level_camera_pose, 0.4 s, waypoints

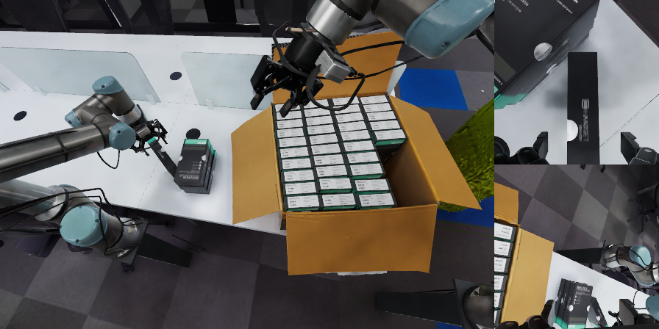R 10 375 345, -54 82 -17, -81 -57 -17, 74. L -453 755 520, 11 99 -13, -78 0 -63, 82. Camera 879, -8 87 49, 100 10 0
R503594336446582483419443483074 L387689380511599487422500437082

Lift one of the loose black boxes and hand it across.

L388700378511599487422500437075
